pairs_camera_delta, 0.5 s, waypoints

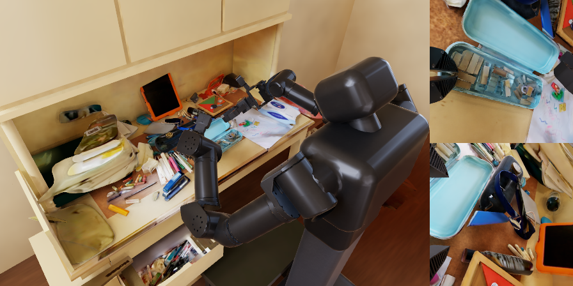R 38 -111 1447, -81 54 23, 8 -29 95, 84. L -27 43 1305, 28 20 94, 89 31 -33, 4. Camera 930, 0 -75 -66

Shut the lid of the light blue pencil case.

R: position x=-5 y=+4 z=+0 rotation rx=-0.3 ry=-0.2 rz=-0.3 grip=+1 | L: position x=+0 y=+3 z=+1 rotation rx=-0.3 ry=+0.0 rz=-0.3 grip=-1
